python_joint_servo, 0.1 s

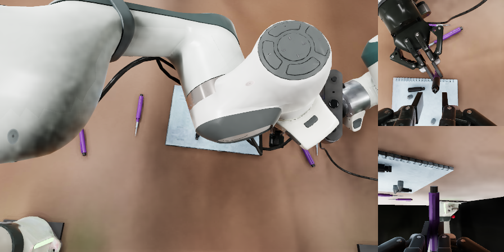R joints 1 27 19 -132 73 113 24, 337 -147 107, -41 86 -31, -90 -43 0, 14. L joints -44 22 -21 -107 12 145 23, 320 -105 212, 13 -28 -95, -99 5 -15, 28. Camera 111 90 748, 33 2 -94, 6 -100 0
right.servo_j([0.024, 0.478, 0.339, -2.307, 1.270, 1.968, 0.416])
right.gripper.move(0.014)
left.servo_j([-0.776, 0.381, -0.365, -1.869, 0.216, 2.532, 0.403])
left.gripper.move(0.028)

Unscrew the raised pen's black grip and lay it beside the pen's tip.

right.gripper.move(0.000)
left.servo_j([-0.781, 0.382, -0.363, -1.869, 0.223, 2.538, 0.398])
